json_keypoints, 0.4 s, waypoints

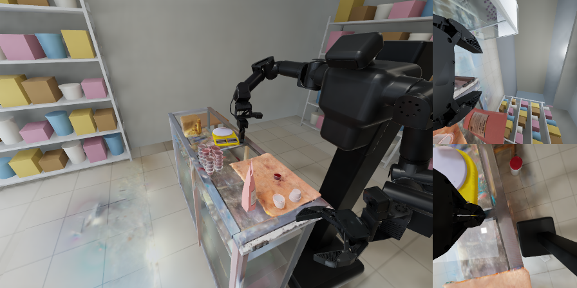R 299 -412 15, 0 0 -100, 15 99 0, 0. L 478 330 144, 92 -27 -27, -28 -96 1, 103. Camera 783 530 618, -26 -82 -51, -95 31 0
{"right": {"points": [299.8, -412.4, 135.2, 297.9, -422.0, 15.1, 301.0, -402.2, 15.2]}, "left": {"points": [367.3, 363.2, 177.0, 460.8, 271.4, 145.2, 495.3, 389.4, 143.6]}}

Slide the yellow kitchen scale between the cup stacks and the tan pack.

{"right": {"points": [324.6, -409.7, 134.9, 322.0, -419.7, 14.9, 327.2, -400.3, 14.8]}}
